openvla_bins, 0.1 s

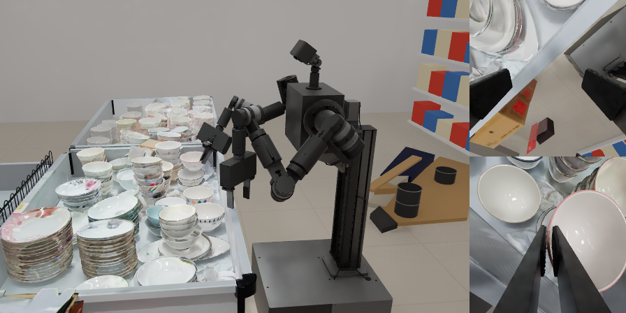R -144 18 1945, -46 88 13, -75 -46 47, 5. L 14 153 1513, 0 94 35, 60 -28 75, 86. Camera 856, 0 -94 -34

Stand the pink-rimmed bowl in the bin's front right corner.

129 126 126 128 128 128 0 128 128 128 128 128 128 253
